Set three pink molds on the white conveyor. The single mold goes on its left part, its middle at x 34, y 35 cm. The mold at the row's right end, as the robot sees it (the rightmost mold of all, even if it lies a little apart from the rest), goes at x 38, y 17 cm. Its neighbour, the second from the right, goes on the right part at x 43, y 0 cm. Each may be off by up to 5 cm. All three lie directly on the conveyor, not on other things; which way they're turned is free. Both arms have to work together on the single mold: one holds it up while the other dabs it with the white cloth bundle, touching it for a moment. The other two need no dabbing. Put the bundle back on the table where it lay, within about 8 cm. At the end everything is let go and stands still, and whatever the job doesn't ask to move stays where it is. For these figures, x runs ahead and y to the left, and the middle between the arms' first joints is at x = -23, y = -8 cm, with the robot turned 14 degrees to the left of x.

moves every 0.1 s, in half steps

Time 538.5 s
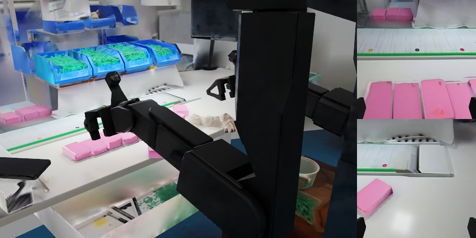C521 R533577534435537566572501570099e625574455 L453576460439535571576497565099e525574362

R493502499498492496500
R486504503494486494500 L499504498
R481504511492478490500 L499504498
R470504512492472489500
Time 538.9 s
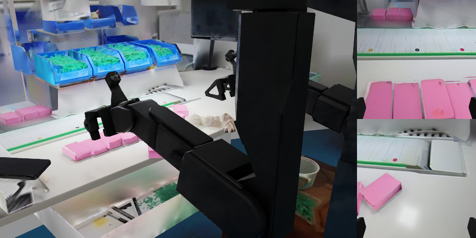C521 R530578533429543556562502578099e626573461 L453576460439535571576497565099e525574362

R469508515492470486500
R470512512493470483500
R471514514493470483500
R470512512493470483500
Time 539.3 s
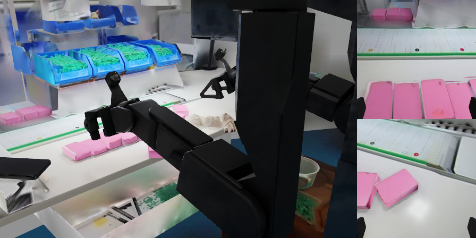C521 R524579533423554535542501591099e626569476 L453576460439535571576497565099e525574362

R471514514495472482500
R470512512496470484500
R470514512495470482492
R473516517496472480492
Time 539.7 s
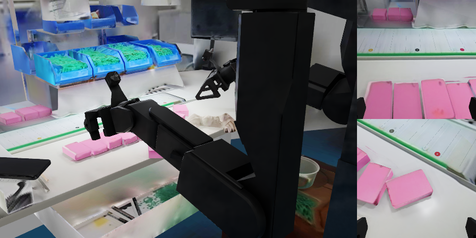C521 R517581533424563516520500598093e622564489 L453576460439535571576497565099e525574362

R473514517497472481500
R474514514498472483500
R487512514499486487500
R489510513499488489500
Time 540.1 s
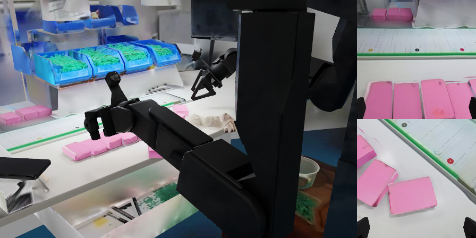C521 R513583534429570503503499600091e616559500 L453576460439535571576497565099e525574362

R487510505499484489500
R485506515500486488500
R492502514501492493500
R495508512500492491500
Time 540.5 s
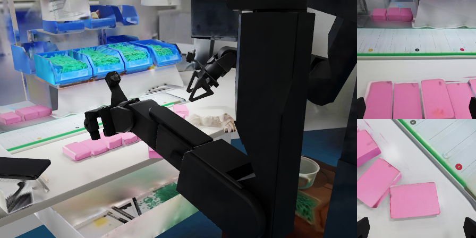C521 R510584534433574496494499600091e612555505 L453576460439535571576497565099e525574362

R493508508500488491500
R491502512501490493500
R493500513499494494500
R496504509499494494500
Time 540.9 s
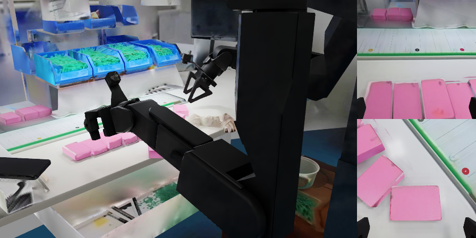C521 R508584534436576492487499599091e609553508 L453576460439535571576497565099e525574362

R498504508
R500500509
R501500506
R501500506
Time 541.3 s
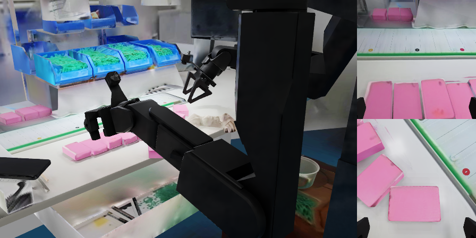C521 R508585535437577491485500599091e608552509 L453576460439535571576497565099e525574362

R501500506
R501498506
R500498504
hold
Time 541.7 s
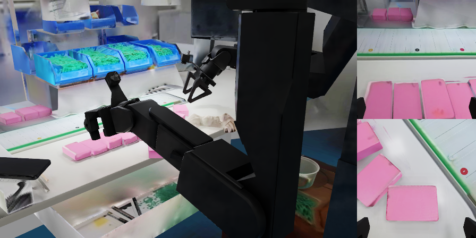C521 R508585535437578491485500599091e608552509 L453576460439535571576497565099e525574362

hold
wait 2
R492518498
R485532494
R486534492
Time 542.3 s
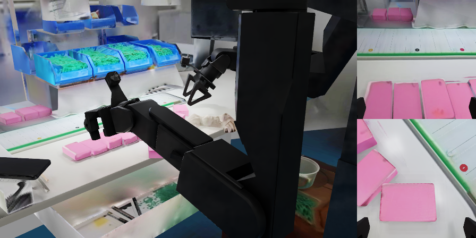C521 R508588537438578492486499599091e607552509 L453576460439535571576497565099e525574362

R484526488
R481522486
R484514488
R487512489
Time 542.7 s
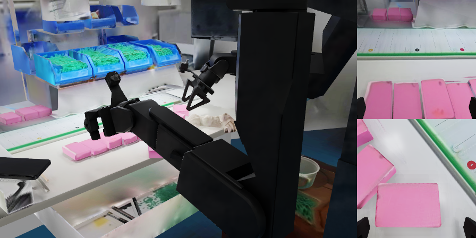C521 R507592536438578492486500599091e606552509 L453576460439535571576497565099e525574362

R486512492
R487512489
R489512488
R487512489
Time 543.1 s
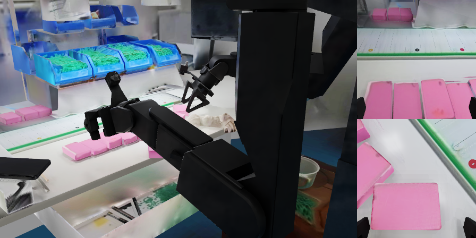C521 R507594536438578492486499599091e606552509 L453576460439535571576497565099e525574362

R486512487
R486512487
R486512487
R487508489
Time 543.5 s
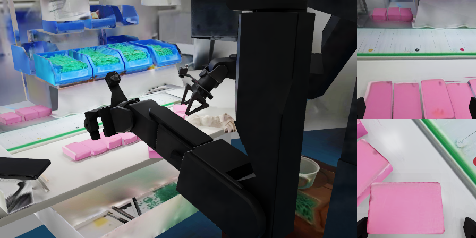C521 R506596536438578492486500599091e605552509 L453576460439535571576497565099e525574362

R489504488
R487500489
R487500489
R487500489
R487500489
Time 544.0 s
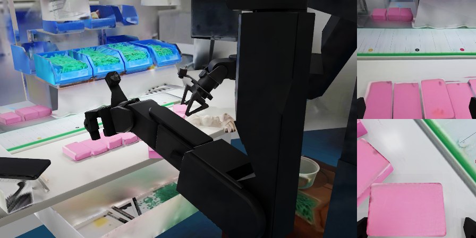C521 R506597535438578491486500599091e605552509 L453576460439535571576497565099e525574362

R491500491
R496500497
hold
hold
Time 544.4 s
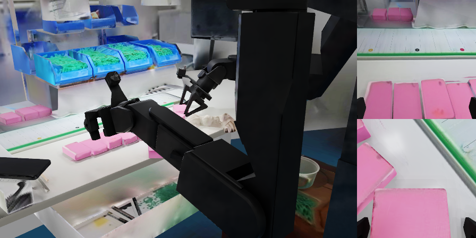C521 R505597535438578491486500599091e604553508 L453576460439535571576497565099e525574362

R499500498500500500460
R499500498500500500460
R500500500500500500460
R500500500500500500460
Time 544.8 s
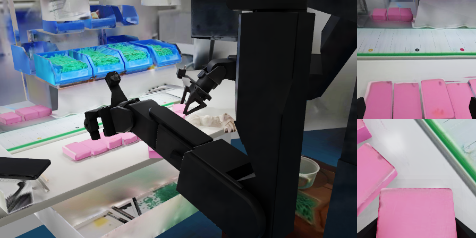C521 R505597535438578491485500599067e604553508 L453576460439535571576497565099e525574362

R500500500500502500460
R500500500500500500460
R500472500
R500446500
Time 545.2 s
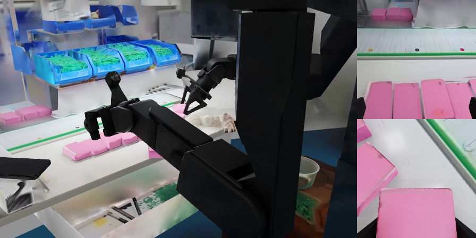C521 R505596534440580490485501599067e603553508 L453576460439535571576497565099e525574362

R472424495502504504490
R446408493504510507490
R420426478501508511490
R409452472501506513490
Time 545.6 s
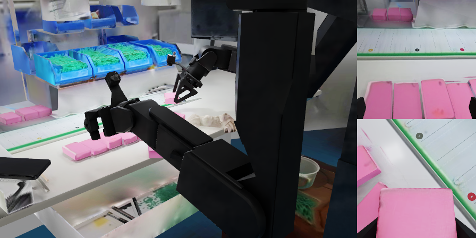C521 R495584532439579495491500600067e597553507 L453576460439535571576497565099e525574362

R421480477501508506490
R458492489499506503490
R458498486498506501490
R446500489499510498490
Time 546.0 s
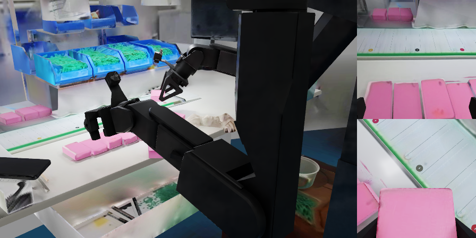C521 R485583530438578500498499600067e588554504 L453576460439535571576497565099e525574362

R425492475498508501490
R446490477
R455496484500504500490
R451504493501512497490
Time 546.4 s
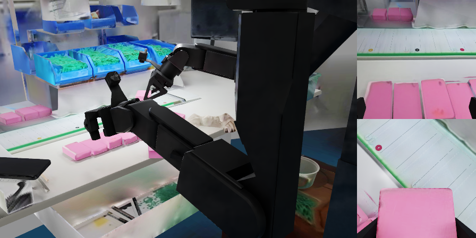C521 R475582526437578502502499600067e579553502 L453576460439535571576497565099e525574362

R429498482498510501490
R444492473
R453496480497504499490
R451504495501512497490
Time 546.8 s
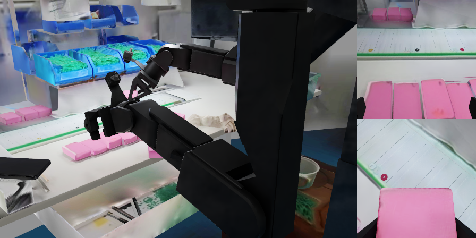C521 R463582524438578507510499599067e568550499 L453576460439535571576497565099e525574362

R432500485499510498490
R448494472
R452502479500504500490
R453514494502510499490e454462500
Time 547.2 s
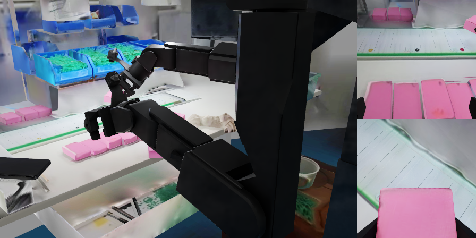C521 R452580520436577510514499599067e559546496 L453576460439535571576497565099e525574362

R450516488498510496490e446452502
R461504483
R479518486
R495536498
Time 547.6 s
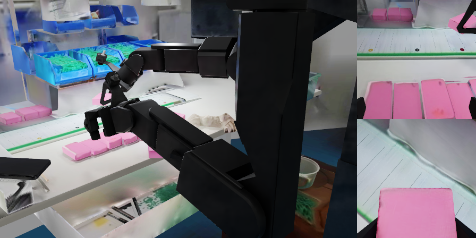C521 R444583518437577512518499598067e550539496 L453576460439535571576497565099e525574362

R502542504
R497530499
R494512497
R494508497
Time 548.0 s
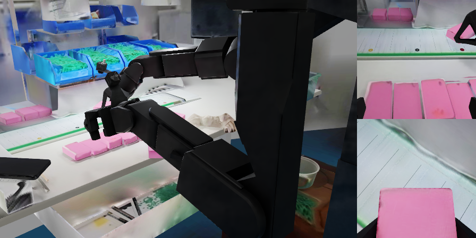C521 R444589518438578512519500598067e548537495 L453576460439535571576497565099e525574362

R497510499
R501514502
R501508502e496486509
R498506501e494484510
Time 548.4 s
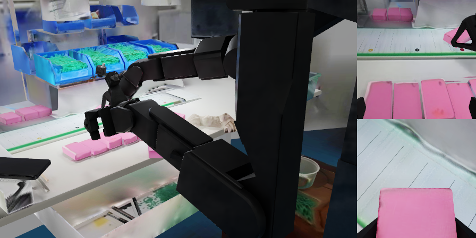C521 R443591516438577510518501598067e547536496 L453576460439535571576497565099e525574362

R500508509
R505508513
R508508510
R504500507
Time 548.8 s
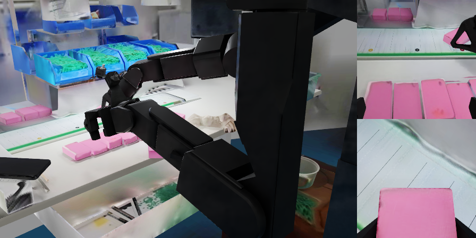C521 R443592517438578511518500598067e547535496 L453576460439535571576497565099e525574362

R504500507
R502500508
R504500507
R502500508
R500498504
R500498504
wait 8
R500500500500502500528
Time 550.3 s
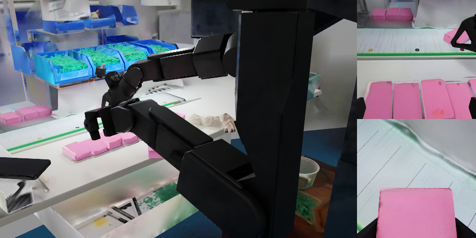C521 R443592517438578512518500598068e547535496 L453576460439535571576497565099e525574362

R500500500500502500528
R501500497500500500524
R501500497500500500506
hold
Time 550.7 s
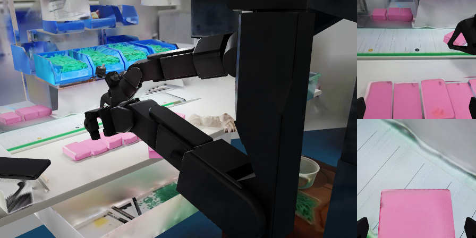C521 R443592517438578512519500598093e547535496 L453576460439535571576497565099e525574362

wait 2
R510480497
R518456495
R536450494500504504500
R552454490497508504500
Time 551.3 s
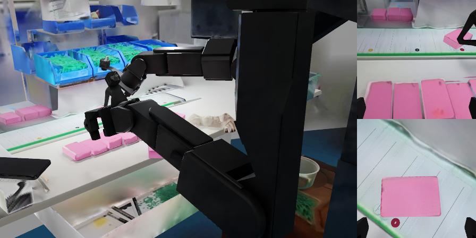C521 R449586518442580515521498598094e554541497 L453576460439535571576497565099e525574362

R547464486498506505500
R550476491498508505500
R561486494497512504500e561538503
R569500497496514502500e565538503
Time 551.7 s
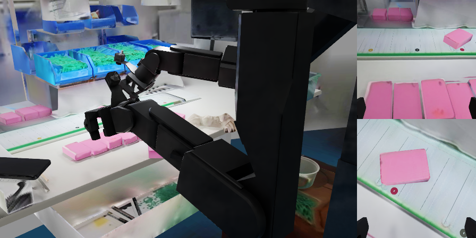C521 R461582517442579519530499595094e566550497 L453576460439535571576497565099e525574362

R575508495500510496500
R569504485499510498500
R563498482498510501500
R568500488497512499469
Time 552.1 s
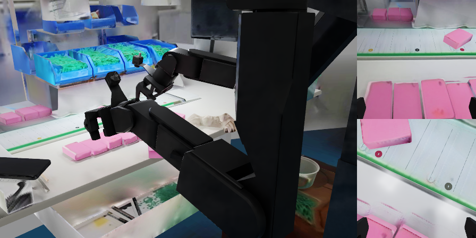C521 R475584516447582523538498592087e578557496 L453576460439535571576497565099e525574362

R571502493497512499469
R568502495498512501483
R568502499497514499500
R563500498497512499500
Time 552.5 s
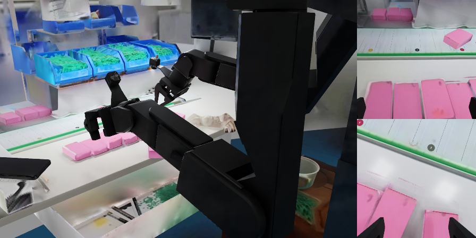C521 R487585515451583527545498589062e587561494 L453576460439535571576497565099e525574362

R554498498498510501500
R538500499498508501500
R532500501498506501500
R530502502497506499500
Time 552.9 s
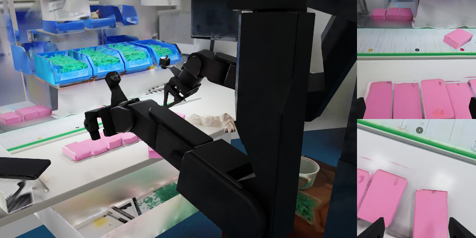C521 R495584515452583529549498587062e593563492 L453576460439535571576497565099e525574362

R530504502497508499500
R526504502497506499500
R521502500
R518502504498504501500
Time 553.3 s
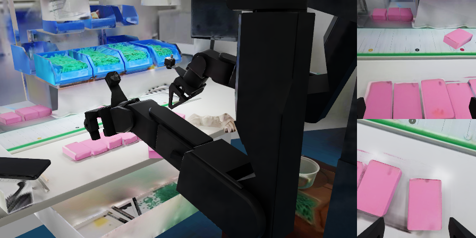C521 R499584515454584530552499585062e596564491 L453576460439535571576497565099e525574362

R520504503
R521506500497506499500e516500505
R522504502499506498500e517498507
R512504498
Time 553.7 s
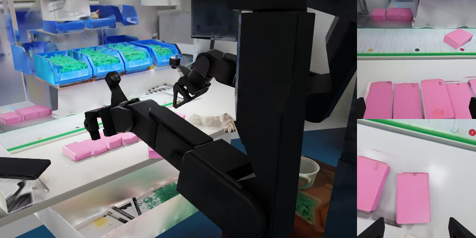C521 R503584516455584532555498583062e599564492 L453576460439535571576497565099e525574362

R502502492
R500504491
R501504493
R501504493
R501504493
R501504493
R501504493
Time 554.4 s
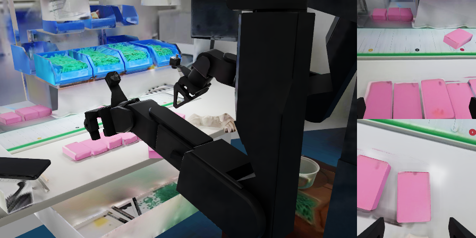C521 R503584516455584532555498583062e599564492 L453576460439535571576497565099e525574362

R500502496
hold
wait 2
R489518504
R477534508498498501500
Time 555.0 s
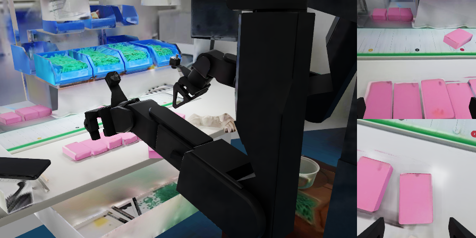C521 R502585516453583531554499584062e599564492 L453576460439535571576497565099e525574362

R481542511
R485538510
R486528508
R488524507
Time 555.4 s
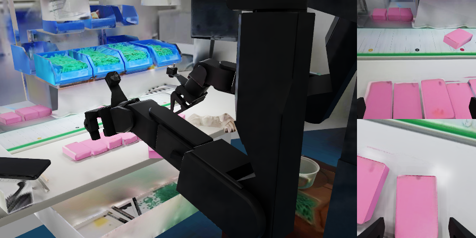C521 R500592517454584530554499584062e598565491 L453576460439535571576497565099e525574362

R488522507
R489518506
R489516506
R489516506
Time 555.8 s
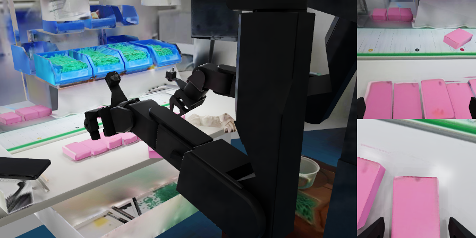C521 R499595518454584530554499584062e597565491 L453576460439535571576497565099e525574362

R489516504
R490512503
R492506502
R492502502
